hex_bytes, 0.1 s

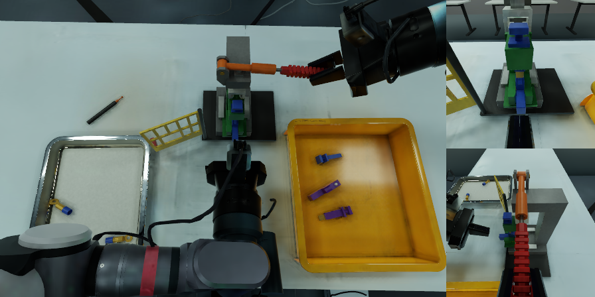R 173 384 260, -83 56 0, 0 1 100, 16. L 31 519 149, 1 37 93, 100 0 -1, 0. Camera 612, 1 96 29, 100 -1 0

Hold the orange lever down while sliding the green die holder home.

7F88018107F781A7F0FFF800800800800800800FFF
